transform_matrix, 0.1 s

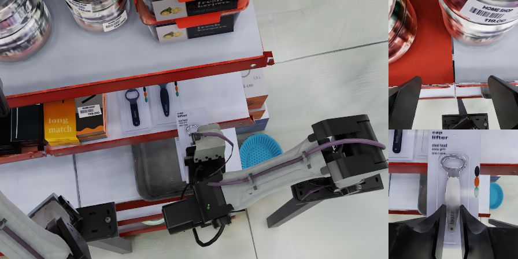R 91 -2 405, 85 5 -52, 2 -100 -6, 18. L 187 349 733, 85 -1 -53, -3 -100 -2, 87. Camera -152 52 1430, 28 -5 -96, -18 -98 0
right matrix: 0.526 0.020 0.850 0.091 -0.040 -0.998 0.048 -0.002 0.849 -0.059 -0.525 0.405; gripper: 0.018
left matrix: 0.530 -0.028 0.848 0.187 -0.030 -0.999 -0.014 0.349 0.847 -0.018 -0.531 0.733; gripper: 0.087

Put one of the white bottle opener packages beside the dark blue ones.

right matrix: 0.526 0.031 0.850 0.125 -0.009 -0.999 0.042 0.001 0.851 -0.030 -0.525 0.407; gripper: 0.000
left matrix: 0.530 -0.028 0.848 0.187 -0.030 -0.999 -0.015 0.349 0.848 -0.018 -0.530 0.733
